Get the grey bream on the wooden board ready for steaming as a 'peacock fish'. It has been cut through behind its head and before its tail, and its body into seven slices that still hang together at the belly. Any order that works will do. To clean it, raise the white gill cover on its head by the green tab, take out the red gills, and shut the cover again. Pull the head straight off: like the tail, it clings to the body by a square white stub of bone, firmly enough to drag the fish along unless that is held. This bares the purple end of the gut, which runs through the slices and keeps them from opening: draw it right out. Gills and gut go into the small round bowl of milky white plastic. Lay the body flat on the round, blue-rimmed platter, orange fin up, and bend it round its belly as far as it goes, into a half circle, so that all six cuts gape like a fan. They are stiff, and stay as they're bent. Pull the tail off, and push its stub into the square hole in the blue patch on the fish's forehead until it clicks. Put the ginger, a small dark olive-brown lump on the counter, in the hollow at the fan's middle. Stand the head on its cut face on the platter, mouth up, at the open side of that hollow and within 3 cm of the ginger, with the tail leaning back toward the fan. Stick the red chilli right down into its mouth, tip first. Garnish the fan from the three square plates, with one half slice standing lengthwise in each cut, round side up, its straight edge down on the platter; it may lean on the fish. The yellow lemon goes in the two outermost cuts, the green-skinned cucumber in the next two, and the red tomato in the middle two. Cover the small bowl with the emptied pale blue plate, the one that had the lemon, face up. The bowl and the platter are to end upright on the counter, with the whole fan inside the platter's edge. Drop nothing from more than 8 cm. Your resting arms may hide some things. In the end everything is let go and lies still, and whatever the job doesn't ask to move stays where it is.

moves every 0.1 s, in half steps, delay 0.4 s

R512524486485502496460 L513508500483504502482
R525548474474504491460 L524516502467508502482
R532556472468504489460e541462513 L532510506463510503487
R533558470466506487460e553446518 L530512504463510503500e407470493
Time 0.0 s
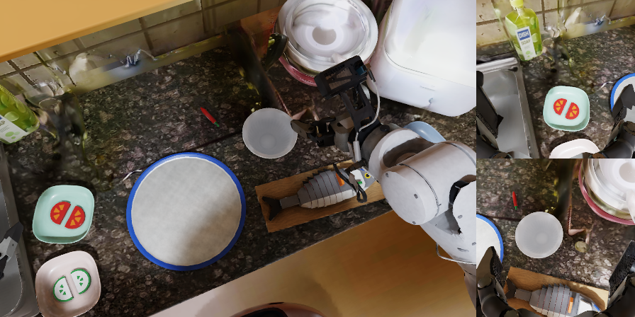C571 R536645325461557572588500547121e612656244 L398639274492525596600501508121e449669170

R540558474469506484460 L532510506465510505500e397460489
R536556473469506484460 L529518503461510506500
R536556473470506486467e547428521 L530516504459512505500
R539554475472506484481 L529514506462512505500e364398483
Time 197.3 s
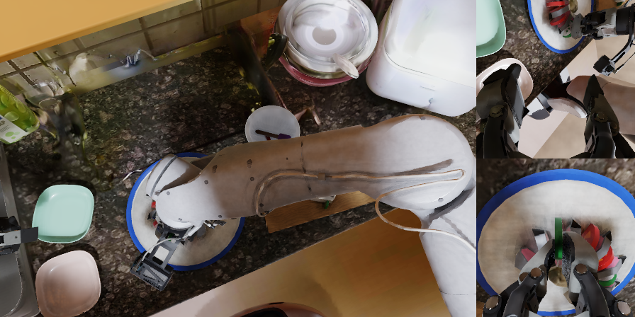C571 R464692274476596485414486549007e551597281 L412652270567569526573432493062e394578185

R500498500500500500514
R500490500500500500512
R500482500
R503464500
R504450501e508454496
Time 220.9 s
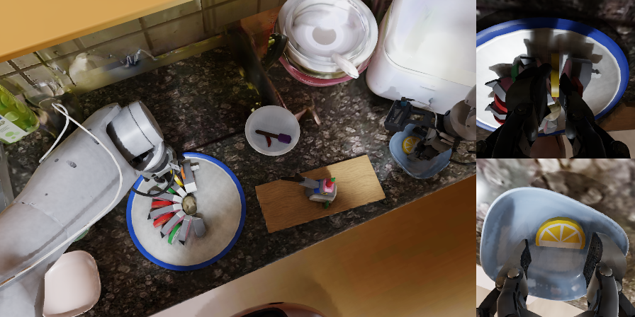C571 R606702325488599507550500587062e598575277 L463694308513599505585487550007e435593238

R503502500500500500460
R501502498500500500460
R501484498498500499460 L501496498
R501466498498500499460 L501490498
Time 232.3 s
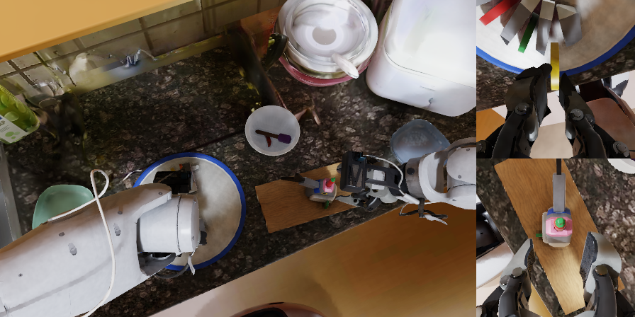C571 R551683297435575512517499598052e626572256 L474685269501600501600499501007e425573228

R493510502 L501510498
R493510502 L500512497
R493510502 L498512499
R493512502 L500514497
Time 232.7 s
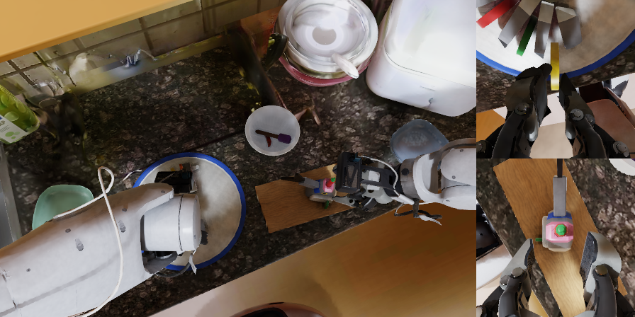C571 R550684297435575512517500598052e626574257 L474686270501600501600499501007e427573229

R492512504 L500514500
R492512504 L499516502e510502506
R495510503 L499516502e510500506
R497506503 L497514503
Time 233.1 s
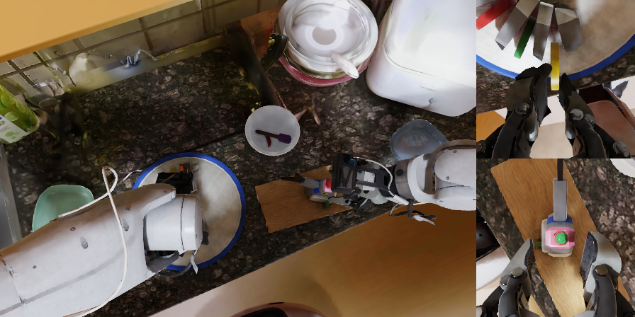C571 R548686297435575512517500599052e625575258 L475688269500600500600500502007e427574230

R500504503 L499512504
L500514503
L500514503
L500514503
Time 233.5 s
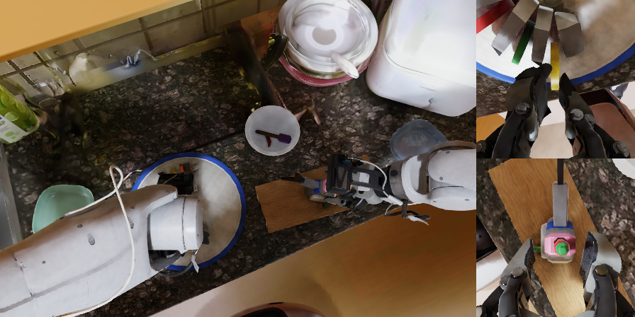C571 R547688298434575512517500599052e625577260 L475690270500600500600500502007e429575231

L499514502
L500508500
L500504500
hold
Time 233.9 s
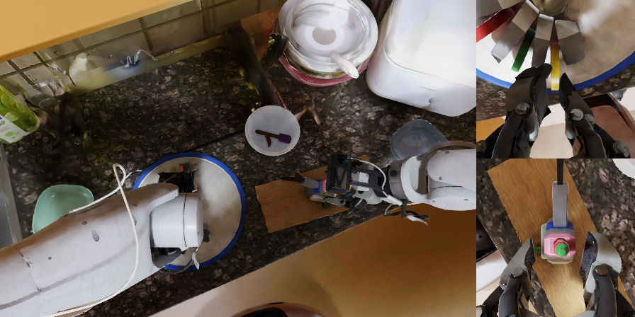C571 R547688298434575512517500599052e625577260 L475692271500600500600500502007e429576232

hold
L501504496
L501504496
hold
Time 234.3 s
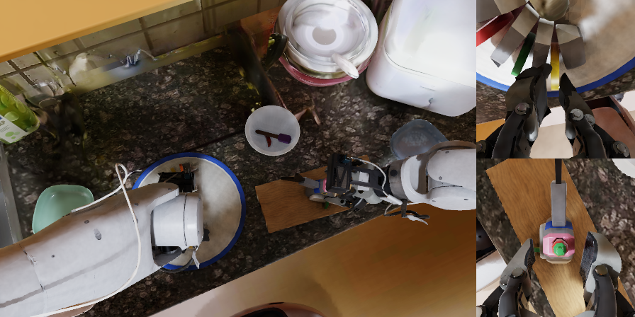C571 R547688298435575512518500598052e625577260 L474693271500600500600500502007e430577232

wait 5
R500500500500500500460 L499498502500500500514
R500500500500500500460 L499498502500500500512
R500500500500500500460 L500496500500500500509
R500498500500500500468 L500494500
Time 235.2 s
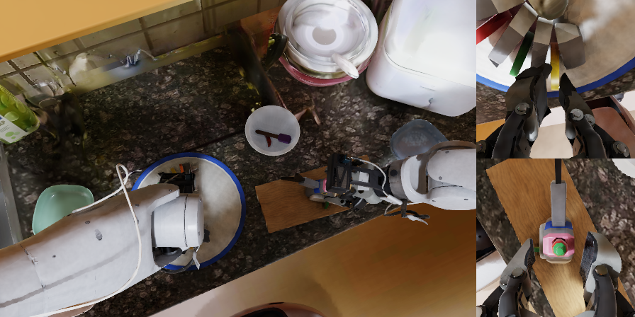C571 R547688298435575512517500598052e625578260 L475694271500600500600500502007e430577233

R500492500500500500468 L499478502
R500486500500500500468 L500466503
R496464499 L498460506
R493444496 L495462503
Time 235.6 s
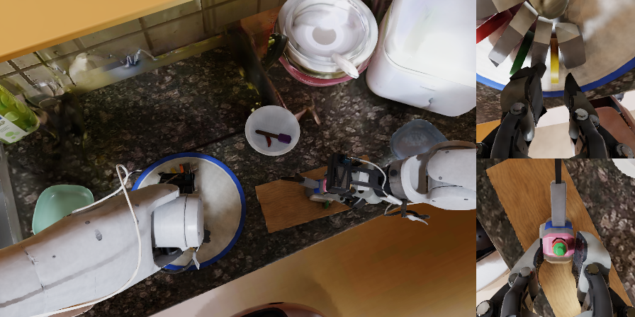C571 R547688298435575512517500598033e625577260 L475694271500600500600500502018e429577232

R482432500502494501490 L486468504508506494500
R472430500501490498490 L483474504514514486500
R463440500501488498490 L473480501516518484500
R457448498501488498490 L470484501516520484500
